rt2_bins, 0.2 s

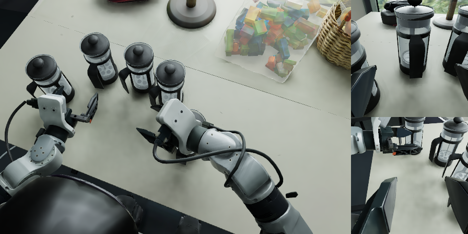R 256 57 185, 16 93 -32, 99 -17 0, 49. L 288 259 117, 98 15 -16, 15 -99 -1, 83. Camera 83 -70 686, 37 14 -92, 35 -94 0

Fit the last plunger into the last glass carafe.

0 128 128 128 128 128 128 103 127 128 129 128 128 128 1
